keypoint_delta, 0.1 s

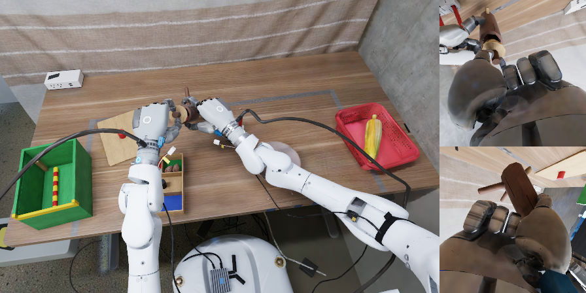R -107 689 571, -67 60 43, 11 65 -75, 57, tips -55 -130 235, -53 -200 236, -20 -142 134, 1 -143 131, 21 -149 124. L -127 601 497, 12 75 65, -43 -55 71, 15, tips -61 153 217, -62 178 218, -32 149 122, -11 150 120, 9 156 113. Camera 850, 0 84 54, 100 0 0

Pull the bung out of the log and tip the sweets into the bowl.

R504495504506531467498475532t500500500i500500500r500500500 L500500500506508489494491510l500500500
